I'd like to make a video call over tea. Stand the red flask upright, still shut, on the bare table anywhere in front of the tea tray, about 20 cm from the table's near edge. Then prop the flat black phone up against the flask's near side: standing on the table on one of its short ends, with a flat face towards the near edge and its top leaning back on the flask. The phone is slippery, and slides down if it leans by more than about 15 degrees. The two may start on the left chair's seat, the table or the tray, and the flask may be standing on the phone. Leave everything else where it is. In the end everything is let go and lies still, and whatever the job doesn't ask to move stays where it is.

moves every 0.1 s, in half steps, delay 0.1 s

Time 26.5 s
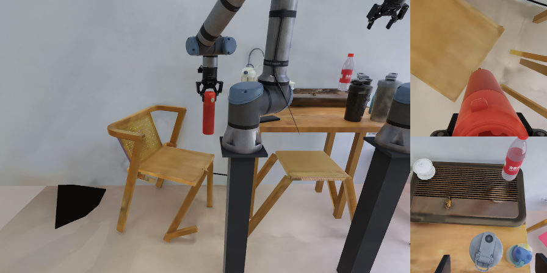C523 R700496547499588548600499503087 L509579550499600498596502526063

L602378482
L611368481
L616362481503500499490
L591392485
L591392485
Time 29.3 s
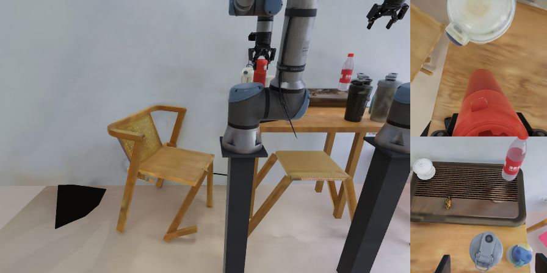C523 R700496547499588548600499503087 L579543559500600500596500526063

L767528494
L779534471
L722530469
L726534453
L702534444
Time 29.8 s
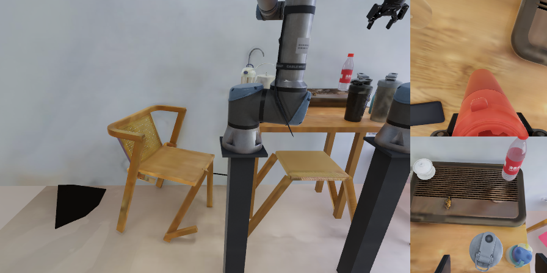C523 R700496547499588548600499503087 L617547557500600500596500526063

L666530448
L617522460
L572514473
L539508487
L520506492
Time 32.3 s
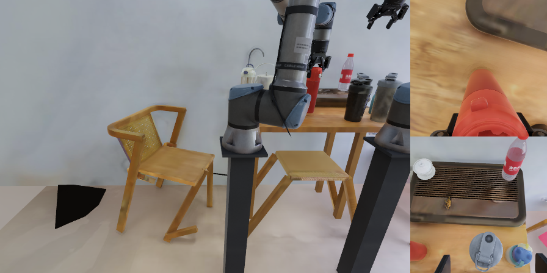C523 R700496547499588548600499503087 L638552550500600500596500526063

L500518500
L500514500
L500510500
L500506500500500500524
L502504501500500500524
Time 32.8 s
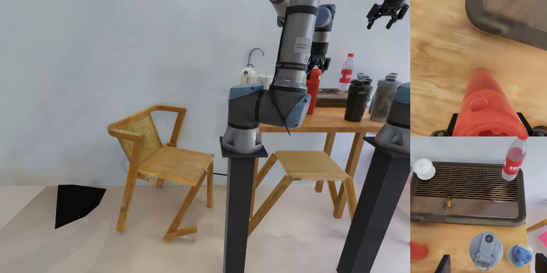C523 R700496547499588548600499503087 L638554550500600500596500526063

L502502501500500500524
L502500501500500500524
L500484500500500500523
L500468500500500500506
L496428500498502499500
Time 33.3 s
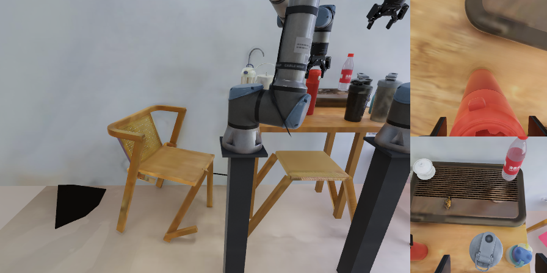C523 R700496547499588548600499503087 L638554550500600500596500526087

L491392501498506499500
L480358501494516498500
L468336499492524497500
L450328497490530498500
L456366497492526497500
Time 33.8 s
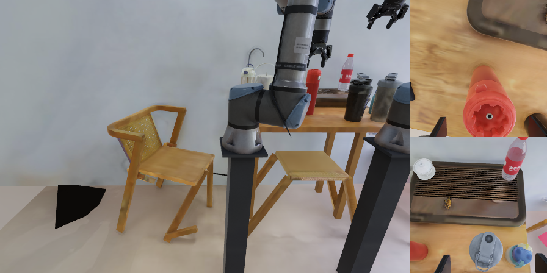C523 R700496547499588548600499503087 L635536551500600497598500519087

L444366496490528498500
L442388496492524499500
L437398496492520499500
L452426497494514498500
L467450496496508499500
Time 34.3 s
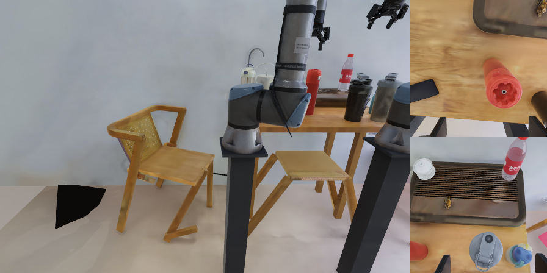C523 R700496547499588548600499503087 L627518550500600493600500507087

L482470498
L490484498
L496490499
L498494499
L498494499
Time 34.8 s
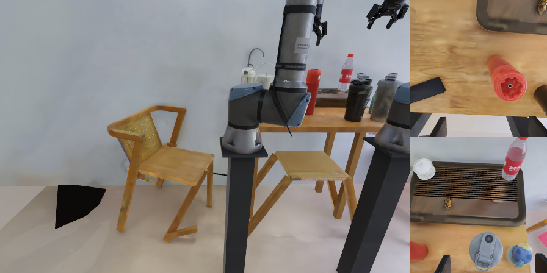C523 R700496547499588548600499503087 L625515550500600492600500505087

L498494499
L498494499
L500494500
L501496498
L501496498
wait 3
L498504499500502500500
L489522500501508503500
L478548502500518506500
L462582505498532510500
L444614503494544515500
L426644498491556518500
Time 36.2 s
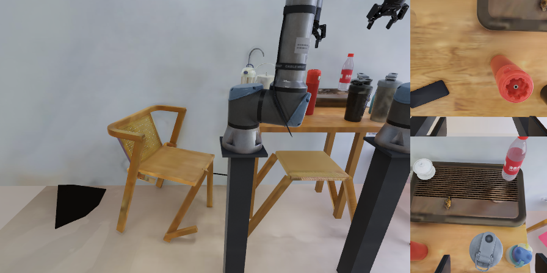C523 R700496547499588548600499503087 L622521550497600492600503496087

L410668490488566521500
L394688480485574522500
L382702467480580525500
L371708452476584525500
L362706436472586524500
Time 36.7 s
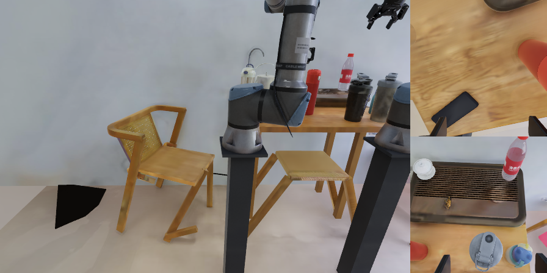C523 R700496547499588548600499503087 L607547548482598489591512460087

L356700421468588524500
L356688411465586521500
L359672401463582520500
L367652398461576518500
L379630400464568517500
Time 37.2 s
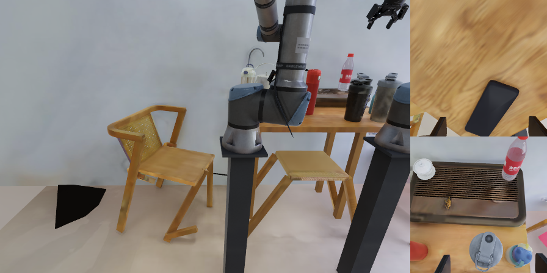C523 R700496547499588548600499503087 L586576536465592484563511423087

L393608407467560514500
L412584421472548511500
L435560440478536507500
L457538461485522505500
L476522478492512504500
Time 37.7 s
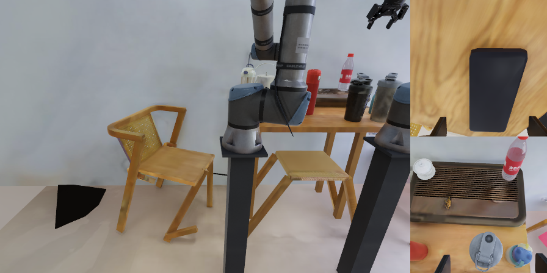C523 R700496547499588548600499503087 L573589524455587482539501408087

L487512489495506502500
L494508493
L495506496
L497504497
L498504499
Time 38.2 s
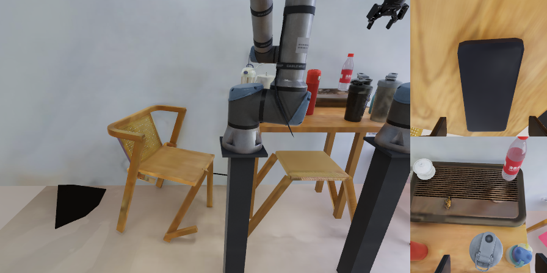C523 R700496547499588548600499503087 L571591523454587481537500407087

L498502499
hold
L498506499
L501508498
L501516498
L503524497
L503530497
L504536495
L503532497
L503526497
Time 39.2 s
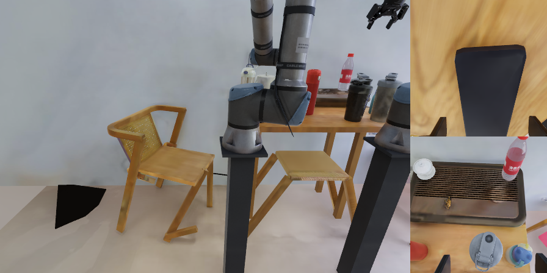C523 R700496547499588548600499503087 L572594522453586481537500407087

L501518498
L501512498
L499508497500500500460
L499506497500500500460
L499504497500500500460
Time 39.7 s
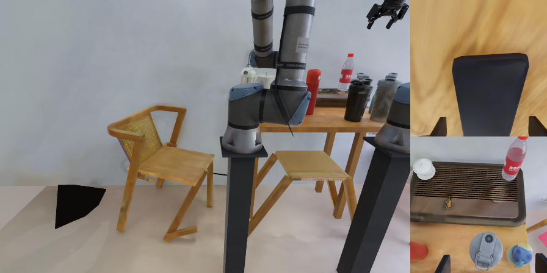C523 R700496547499588548600499503087 L572596522454587481537500407087

hold
L501502498500500500460
L501502498500500500460
L501502498500500500460
L501502498500500500460
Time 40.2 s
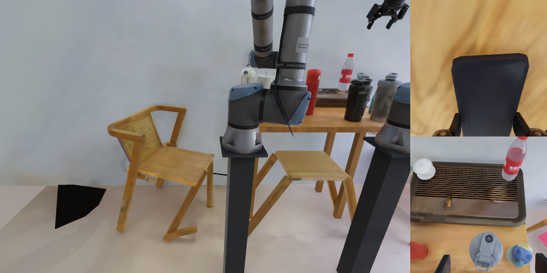C523 R700496547499588548600499503087 L572596522454587481537500407060

L507488498
L512472496
L535448492503494492490
L556426493507488488490
L572420490511478476490
L581420489516470468490
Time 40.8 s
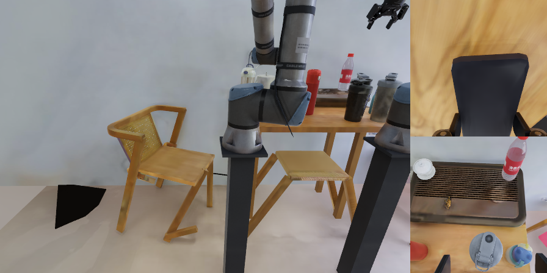C523 R700496547499588548600499503087 L576590521457588481540500408060

L581424489520464463490
L578430490524460458490
L576434492526460458490
L571440492529458457490
L569444493530458460490
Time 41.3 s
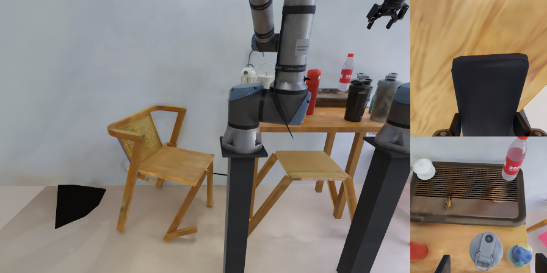C523 R700496547499588548600499503087 L588580520479597486557500418060

L567446493532458460490
L566448494535458462490
L564448494537458463490
L564448494538458465490
L564450494538458465490
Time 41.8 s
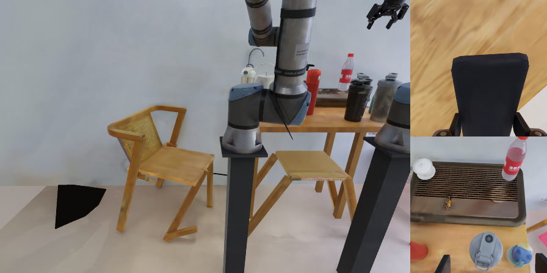C523 R700496547499588548600499503087 L598572519501600502574501433060

L564450494540460468490
L566450494541460470490
L566448494543460471490
L567446493544458474490
L569444493546458474490
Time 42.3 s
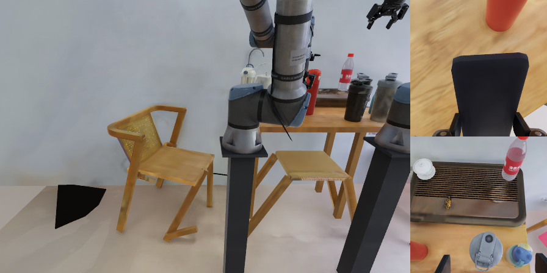C523 R700496547499588548600499503087 L608565518513596525587501450060

L571442492547458477490
L576440492548458479490
L581436489547458481490
L576440490542464484490
L572442490537468486490
